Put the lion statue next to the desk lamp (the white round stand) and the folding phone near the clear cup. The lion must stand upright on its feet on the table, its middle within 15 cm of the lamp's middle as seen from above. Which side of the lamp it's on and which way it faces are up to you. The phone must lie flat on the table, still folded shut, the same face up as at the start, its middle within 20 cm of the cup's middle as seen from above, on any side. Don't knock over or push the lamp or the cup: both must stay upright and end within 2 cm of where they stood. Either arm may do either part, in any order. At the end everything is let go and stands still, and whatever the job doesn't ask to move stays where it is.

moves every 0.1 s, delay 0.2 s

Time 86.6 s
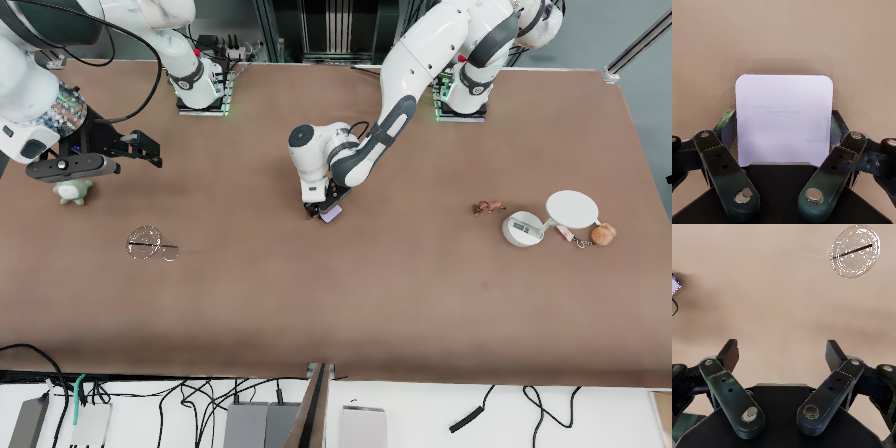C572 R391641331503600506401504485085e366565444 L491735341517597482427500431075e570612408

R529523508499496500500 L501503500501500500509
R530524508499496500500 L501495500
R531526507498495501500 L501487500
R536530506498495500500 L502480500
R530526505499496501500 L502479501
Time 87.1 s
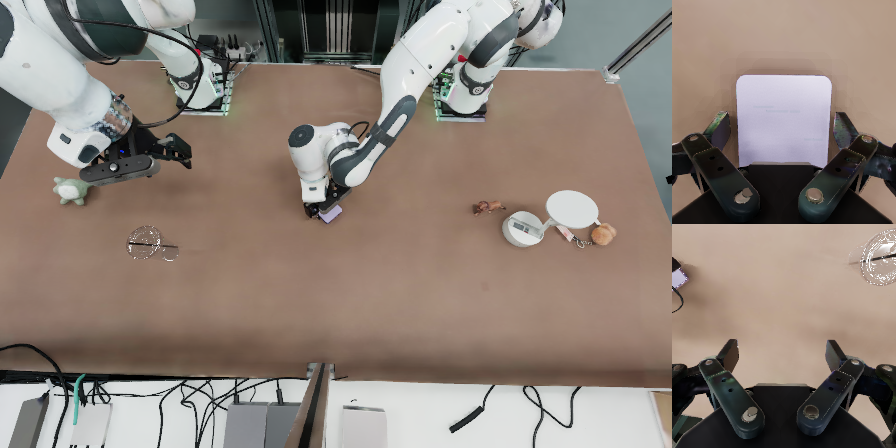C572 R403648334503600505403504477085e368565444 L491735341517597482427500431085e570612408

R530527505499496501500 L507473503
R531528504499495501500 L512469506
R534531504498495501500 L517465509503501498500
R528526503498496501500 L517470510503501498500
R529527504498496501500 L524469513504501498500
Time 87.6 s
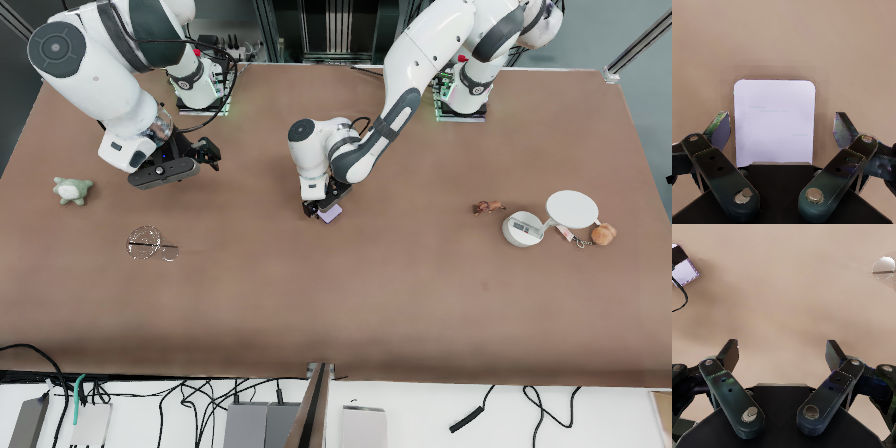C572 R415657336503600505405505470085e370566442 L491728339516597480428497431085e572608408

R530528504498495502500 L530469514504501498500
R533530504498494502500 L537466515505501499500
R527526503498495502500 L532471515505501499500
R528527503498495502500 L536473516505502500500
R529528502498495502500 L538476518505502500500
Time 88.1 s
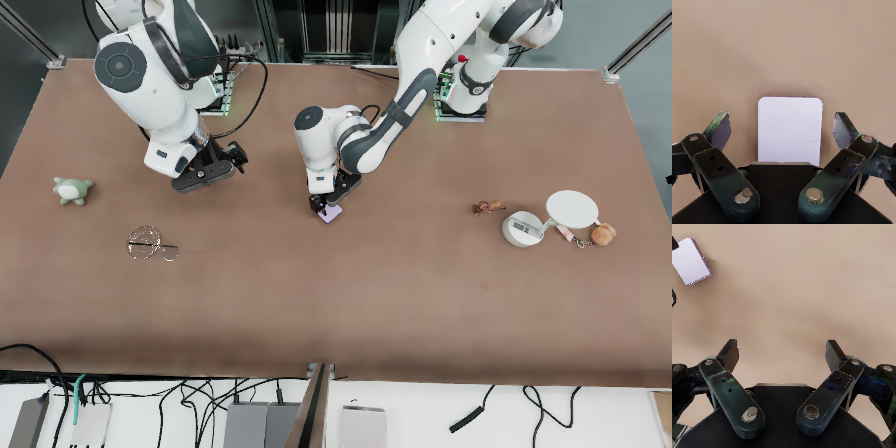C572 R428666338503600505407505463085e373568439 L498717339517596478428497430085e577599411

R533530503498495502500 L541478519505502500500
R528525502498496501500 L533482518505502501500
R530526502498495501500 L535483517505502502500
R531527501498495501500 L537484517505502502500
R535529502498494502500 L542485517505502502500
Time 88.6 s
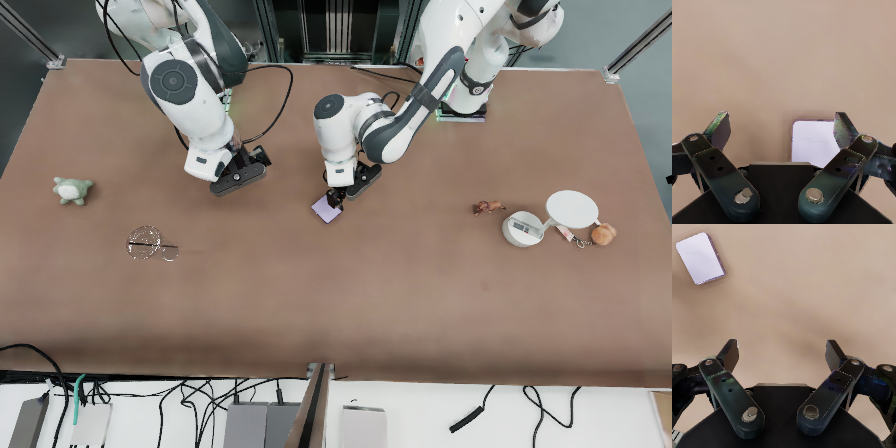C572 R439675341503600504410504456085e377570434 L511710340519596479428499430085e585588415

R530524500498496502500 L534487516505502502500
R532525500498495501500 L535486516504502502500
R534526499498495501500 L537486516504502502500
R538528499498494501500 L540485516504502502500
R531523498498496501500 L533487515504502502500
